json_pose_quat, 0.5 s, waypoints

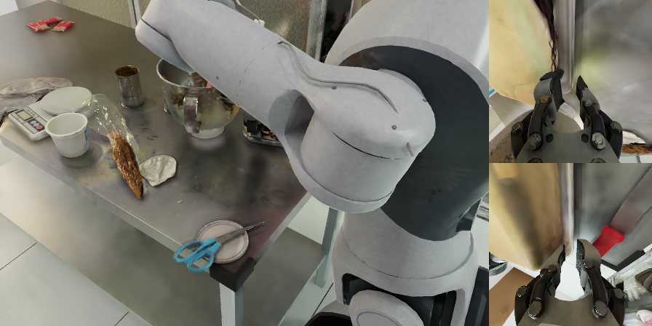R 207 -364 43, -2 31 -95, 32 -90 -30, 17. L 358 -125 46, 2 -29 -96, -35 89 -28, 18. Camera -102 600 677, 43 -62 -65, -82 -57 0
{"right": {"position": [0.207, -0.364, 0.043], "rotation": [0.157, -0.974, -0.162, -0.018], "gripper": 0.017}, "left": {"position": [0.358, -0.125, 0.046], "rotation": [0.015, 0.175, -0.973, 0.148], "gripper": 0.018}}

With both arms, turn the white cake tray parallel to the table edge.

{"right": {"position": [0.204, -0.359, 0.034], "gripper": 0.016}, "left": {"position": [0.359, -0.128, 0.035], "rotation": [0.016, 0.174, -0.974, 0.145]}}
